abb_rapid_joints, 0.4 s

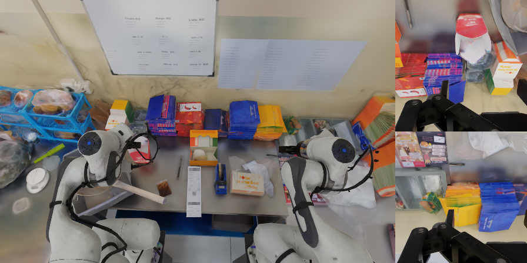R joints -4 -63 -8 -160 -2 127 -9, 351 -366 395, 50 1 -87, 1 100 2, 88. L joints 2 -64 7 -161 6 127 4, 352 364 398, 51 3 -86, -1 100 3, 88. Camera -141 23 1230, 57 3 -82, 4 -100 -1
T_ROB_R: MoveAbsJ [-3.8,-63.0,-8.4,-160.0,-2.0,127.1,-9.0], vmax, fine, tool0;
T_ROB_R: g_MoveTo 88.2;
T_ROB_L: MoveAbsJ [2.5,-64.0,7.3,-160.5,5.9,127.4,3.8], vmax, fine, tool0;
T_ROB_L: g_MoveTo 88.4;

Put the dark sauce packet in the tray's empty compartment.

T_ROB_R: MoveAbsJ [0.4,-53.5,-8.0,-154.4,-1.8,126.4,-15.0], vmax, fine, tool0;
